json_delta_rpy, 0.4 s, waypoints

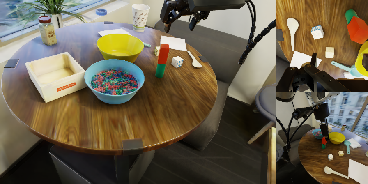R 594 -54 167, 20 -27 -94, 67 74 -7, 80. Camera 423 516 397, 34 -67 -66, -85 -52 10

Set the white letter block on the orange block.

{"arm": {"position": {"x": -3.2, "y": -54.4, "z": -19.0}, "rotation": {"roll": 10.2, "pitch": 8.5, "yaw": 12.5}, "grip": 0.93}}
